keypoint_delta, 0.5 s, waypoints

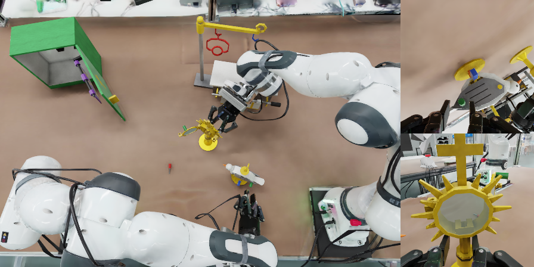R 24 931 322, -64 34 -68, -72 2 69, 32. L 171 971 72, 15 50 85, -78 -47 41, 28. Camera 1051, -2 95 32, 100 2 0

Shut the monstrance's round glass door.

R488508491494505506501503500 L500500500503502498496497502
